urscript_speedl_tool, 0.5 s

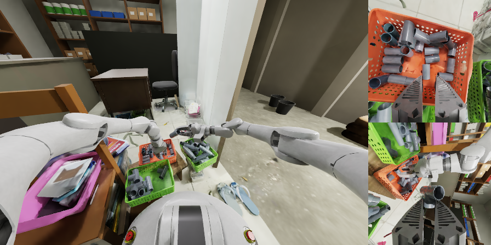R -43 481 623, -89 29 35, -31 -95 0, 36. L -176 696 569, 4 98 18, 87 -12 47, 42. Base. Camera 758, 0 54 84, 100 0 0

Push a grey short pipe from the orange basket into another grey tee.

speedl(in_tool([0.000, 0.000, 0.000, 0.00, 0.00, 0.00]), a=5) # right
rq_move(255) # right
speedl(in_tool([-0.004, -0.014, 0.031, 0.02, -0.01, -0.01]), a=5) # left
rq_move(164) # left
set_base([0.000, 0.000, 0.000])
